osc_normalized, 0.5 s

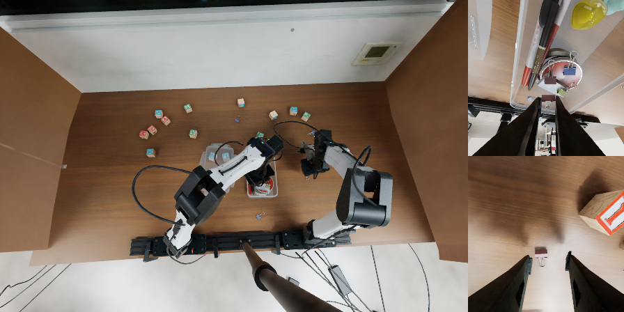R 276 -303 31, 2 -4 -100, 14 -99 4, 46. L 219 -76 88, -24 -12 -96, 38 -93 3, 18. Camera 15 41 918, 36 -2 -93, -5 -100 0

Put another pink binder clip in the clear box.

[0.003, -0.003, -0.039, -0.008, -0.005, -0.007, 0.02, -0.001, 0.002, -0.039, 0.006, -0.005, -0.001, 0.92]
